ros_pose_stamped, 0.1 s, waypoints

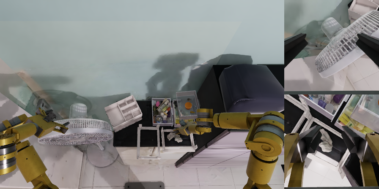R 439 -207 158, 35 8 -93, 51 -85 11, 41. L 400 458 439, 53 -1 -84, -51 -80 -32, 91. Camera 57 56 1273, 50 -2 -87, -1 -100 1
right_pose: {position: {x: 0.4395, y: -0.2075, z: 0.1584}, orientation: {x: 0.945, y: 0.272, z: 0.183, w: 0.008}}
right_gripper: {position: 0.0413}
left_pose: {position: {x: 0.4003, y: 0.4584, z: 0.4386}, orientation: {x: -0.910, y: 0.308, z: -0.265, w: 0.086}}
left_gripper: {position: 0.0910}

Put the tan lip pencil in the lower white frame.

right_pose: {position: {x: 0.4500, y: -0.1947, z: 0.1742}, orientation: {x: 0.956, y: 0.225, z: 0.187, w: 0.013}}
left_pose: {position: {x: 0.4003, y: 0.4591, z: 0.4383}, orientation: {x: -0.910, y: 0.307, z: -0.264, w: 0.087}}
